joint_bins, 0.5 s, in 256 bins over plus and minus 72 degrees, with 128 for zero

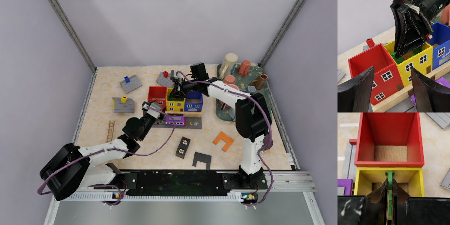R joints 27 118 90 -13 -53 -36, 411 36 136, 6 92 -38, 100 -6 0, 5. L joints -42 72 21 55 -11 14, 313 85 200, 86 -51 8, -48 -85 -23, 52. Camera -110 21 863, 50 3 -87, 0 -100 -3

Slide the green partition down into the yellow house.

128 128 128 129 128 128 51 128 128 128 128 128 128 150
